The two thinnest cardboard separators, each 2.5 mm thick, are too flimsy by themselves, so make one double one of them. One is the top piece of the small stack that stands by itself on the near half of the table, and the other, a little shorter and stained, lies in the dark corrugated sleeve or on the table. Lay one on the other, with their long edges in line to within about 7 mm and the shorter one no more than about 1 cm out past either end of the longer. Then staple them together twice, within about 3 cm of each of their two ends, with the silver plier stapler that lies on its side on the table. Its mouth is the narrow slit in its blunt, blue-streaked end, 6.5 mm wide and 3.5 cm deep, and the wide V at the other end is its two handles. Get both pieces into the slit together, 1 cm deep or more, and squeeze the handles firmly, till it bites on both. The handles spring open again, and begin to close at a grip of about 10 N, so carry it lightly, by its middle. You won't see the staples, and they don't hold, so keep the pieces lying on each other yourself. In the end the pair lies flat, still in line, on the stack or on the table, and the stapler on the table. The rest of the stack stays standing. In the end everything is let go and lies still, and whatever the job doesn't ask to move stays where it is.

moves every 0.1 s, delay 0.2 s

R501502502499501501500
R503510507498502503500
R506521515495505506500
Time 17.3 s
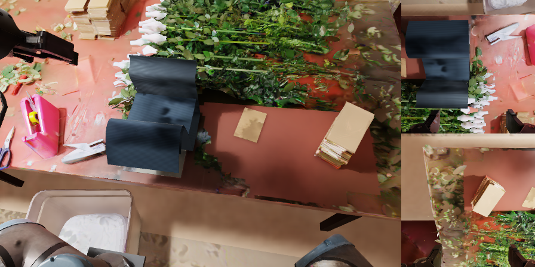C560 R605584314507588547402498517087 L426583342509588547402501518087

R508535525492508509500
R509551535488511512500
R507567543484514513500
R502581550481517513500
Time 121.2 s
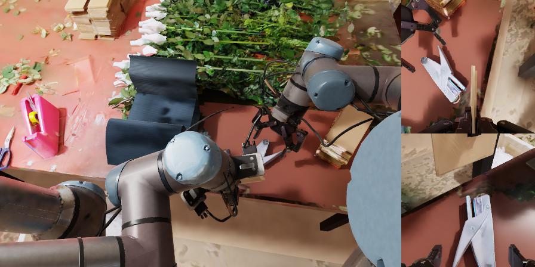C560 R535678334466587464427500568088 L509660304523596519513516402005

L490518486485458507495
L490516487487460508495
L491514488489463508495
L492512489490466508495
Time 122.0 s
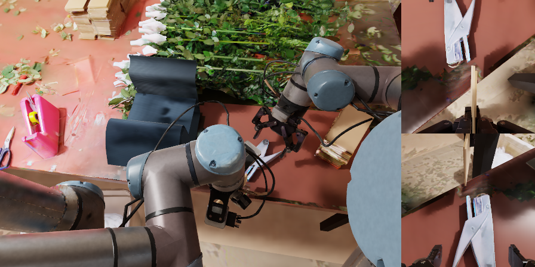C560 R535678334466587464427500568088 L504668298503600504570501429005

L498502497498491502495
L499501499499495501495
hold
hold
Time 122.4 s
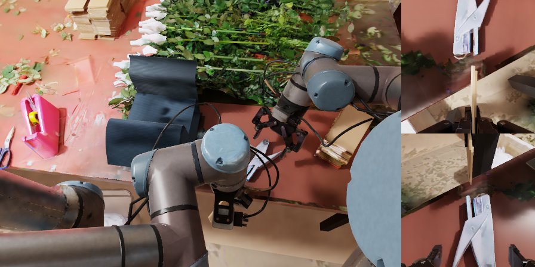C560 R535678334466587464427500568088 L503669296499600501579501439005

hold
hold
R500503500 L501504501
R500506500 L502507502
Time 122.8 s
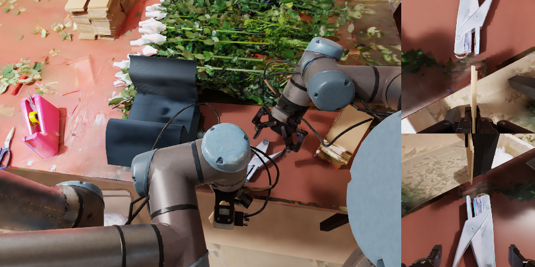C560 R535678334466587464427500568088 L503669296499600501580501440005

R500510501 L503511504
R500512500 L503514505
R500514500 L503516505
R500514500500499500500 L503516505
R500514500 L503514505
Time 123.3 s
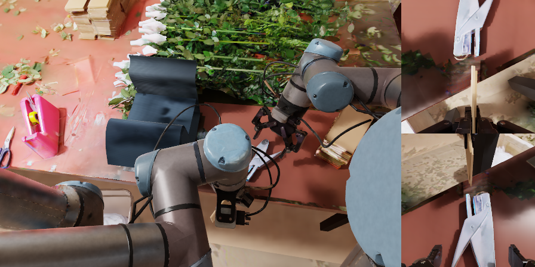C560 R535680334466587464427500568088 L504671297499600500580501440005

R500514500 L504510505
R500514500499499500490 L504508505
R499513500499499500490 L504506505
R499513499499499500490 L505503506
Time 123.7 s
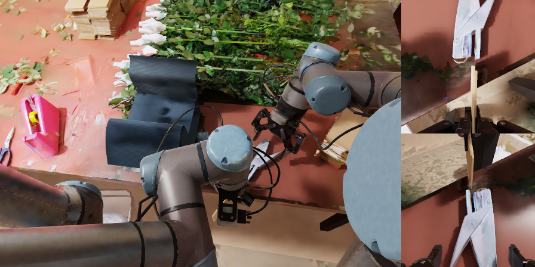C560 R535683335466587464427500568088 L505675298499600500580501440005

R499512499 L506502507
R500509500 L507501508
R500507499 L507500509
R500504499 L507500509
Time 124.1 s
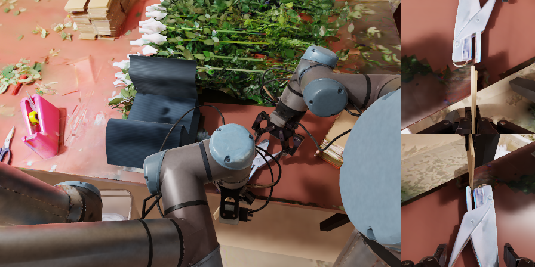C560 R535686335466587463426500568078 L506676300499600500580501440005

R499503499 L506500509
R499502499 L505500508
R499502499 L505500507
L505500506
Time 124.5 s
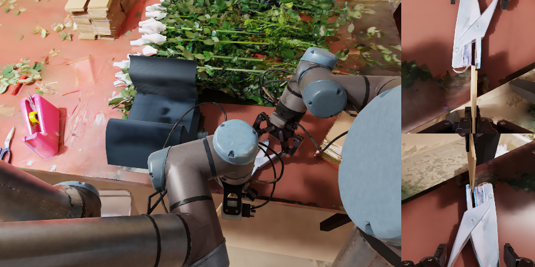C560 R535687335466587463426500568078 L507676302499600500580501440005

L505500506
L505500505
L504500505
L504500505
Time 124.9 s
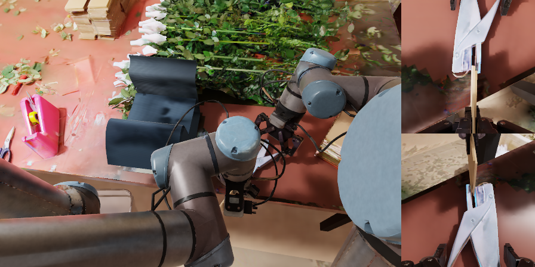C560 R535687335466586463426500567078 L508676303499600500580501440005

L504500504
L503500504
L503500504
L503500504
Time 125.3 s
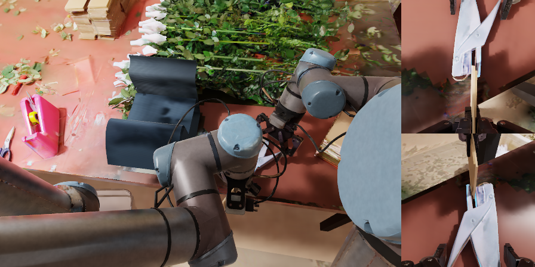C560 R534687334466586463426500567078 L509676305499600500580501440005

L503500503
L503500503
L503500503
L503500503
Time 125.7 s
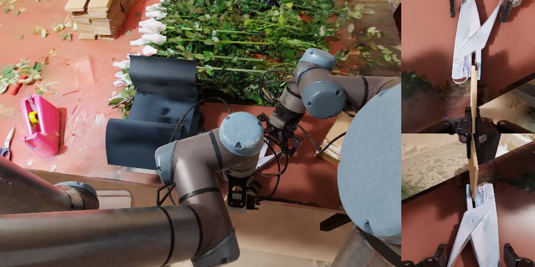C560 R534687334466586463426500567078 L510676305499600500580501440005

L503500503
L503500503
L502500503
L502500502
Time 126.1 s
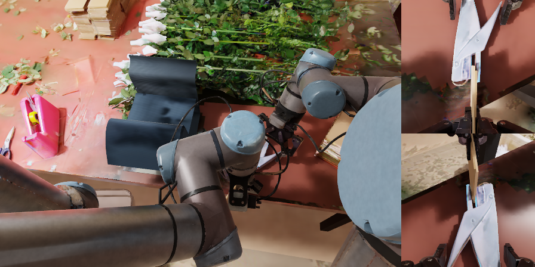C560 R534687334466586463426500567078 L511676306499600500580501440005

hold
hold
hold
hold
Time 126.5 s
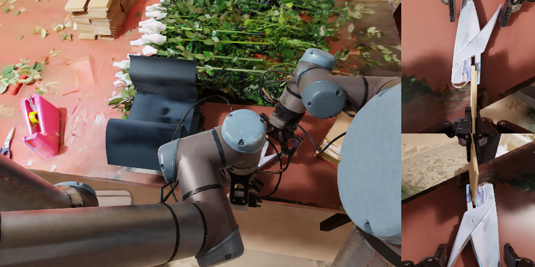C560 R534687334466586463426500567078 L511676307499600500580501440005

hold
R500500500500500500460
R500500500500500500460
R500500500500500500460
hold
R500500500500500500466
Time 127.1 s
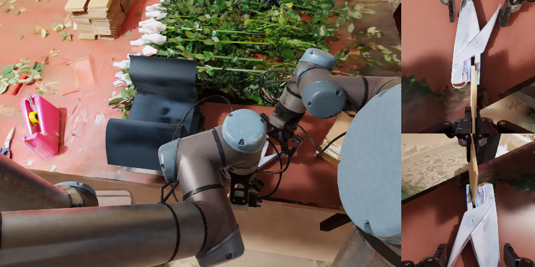C560 R534687334466586463426500567071 L511676307499600500580501440005

R500500500500500500469
R500500500500500500470
R500500500500500500470
hold
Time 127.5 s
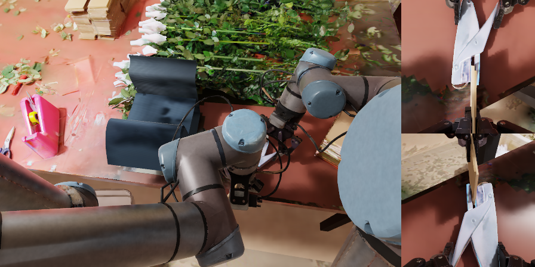C560 R534687335466587463426500567060 L511676307499600500580501440005

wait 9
R500500499500500500518
R500500499500500500518
R500500499500500500518
R500500499500500500518
R500500500500500500512
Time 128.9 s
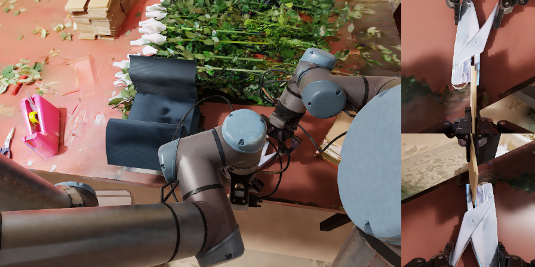C560 R535687335466587463426500567063 L511676307499600501580501440005

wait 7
L497500496
L494500493
L491500490
L491500488
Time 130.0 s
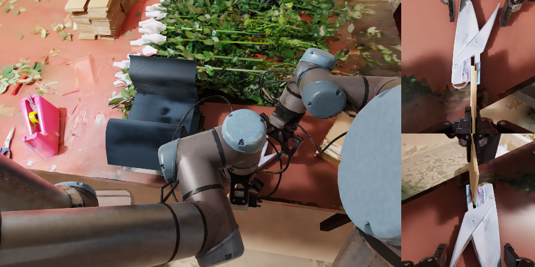C560 R535687334466587463426500567078 L511676307499600500580501440005

L491500488
L491500489
L492500490
L493500491
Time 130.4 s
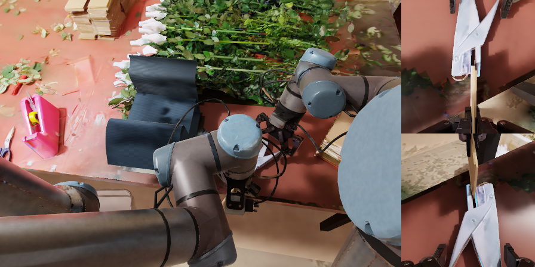C560 R535687335466587463426500567078 L509676304499600500580501440005

L494500491
L495500492
L495500493
L496499494
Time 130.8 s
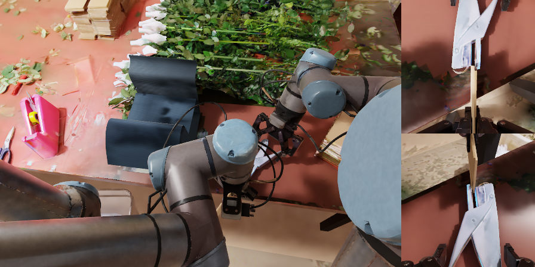C560 R535687335466587463426500567078 L507676302499600500580501440005

L496499494
L497499495
L497499495
L497500495
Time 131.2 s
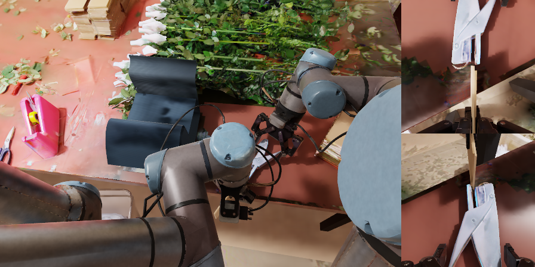C560 R535687335466587463426500567078 L506676300499600500580501440005

L497500496
L497500496
L497500496
L498500496
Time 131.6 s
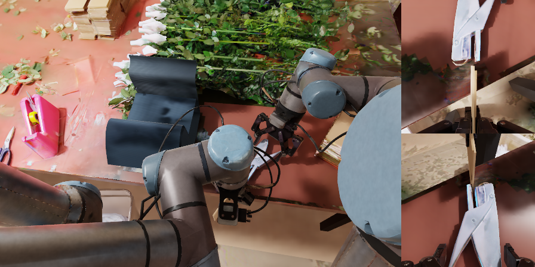C560 R535687335466587463426500567078 L505676299499600500580501440005

L498499497499500499495
L498499497
L498499497
L498499497
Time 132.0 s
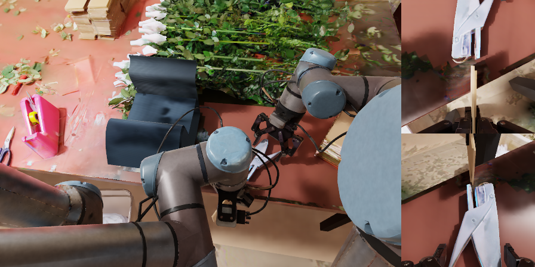C560 R535687335466587463426500567078 L504676298499600500580501440005

L498500497
L498500497
L499500498500517499495
L500500498500534499495
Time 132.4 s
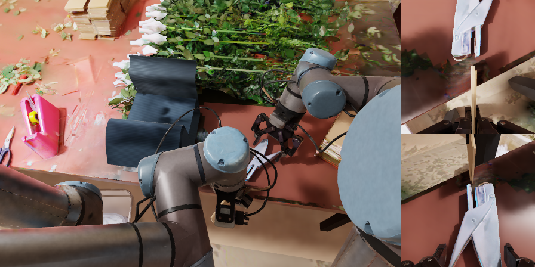C560 R535687335466587463426500567078 L504675297500600500580500440005

L500500499500556499495
L501500499500573500495
L501500499500585500495
L501500500501591500495
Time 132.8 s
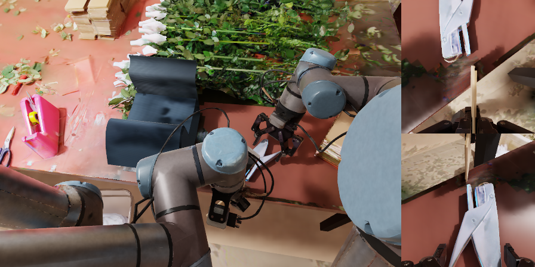C560 R535687334466587463426500567078 L503675297500600500563499423005

L501499500501595499495
L501499500501599499495
L501499500500602499495
L501499500500605499495
